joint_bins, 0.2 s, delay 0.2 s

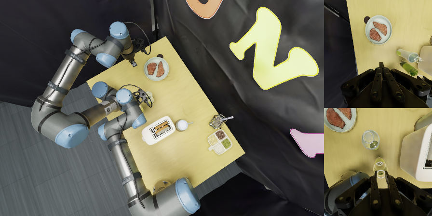R joints -2 -109 -86 -74 90 87, 150 196 210, 0 1 -100, 0 -100 -1, 27. L joints -60 -55 -119 -95 90 30, 279 429 297, 0 -1 -100, -1 -100 1, 0. Camera 224 -31 1158, 8 13 -99, 86 -51 0

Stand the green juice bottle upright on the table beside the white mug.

127 134 139 111 128 128 45 128 128 128 128 128 128 0
